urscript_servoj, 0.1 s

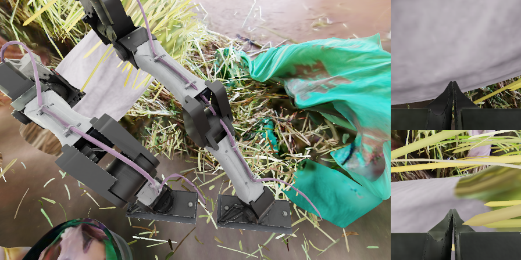R joints 49 136 138 -12 1 -9, 458 366 429, 66 74 -16, 75 -64 16, 0. L joints 60 83 69 -28 35 -1, 272 418 334, 80 22 -56, 50 -76 42, 0. Camera -85 2 842, 45 8 -89, 10 -99 -4
servoj([0.8477, 2.3669, 2.4091, -0.2018, 0.0091, -0.1554]) # right
rq_move(255) # right
servoj([1.0479, 1.4570, 1.2011, -0.4963, 0.6191, -0.0257]) # left
rq_move(255) # left

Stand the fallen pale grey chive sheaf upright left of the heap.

servoj([0.8437, 2.3770, 2.3621, -0.2092, 0.0031, -0.1458]) # right
servoj([1.0488, 1.5350, 1.4283, -0.5446, 0.6511, -0.0337]) # left
